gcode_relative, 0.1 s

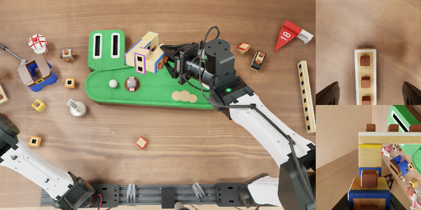R 385 7 227, 57 76 -32, -50 1 -86, 31. L 369 595 72, 25 14 -96, 52 -86 1, 65. Camera 32 22 907, 28 1 -96, -1 -100 -1

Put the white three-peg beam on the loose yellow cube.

T1 G91 G1 X0.0 Y0.0 Z0.0 A0.0 B0.0 C0.0 S18.4
T2 G91 G1 X0.0 Y0.0 Z0.0 A0.0 B-0.3 C0.0 S65.6
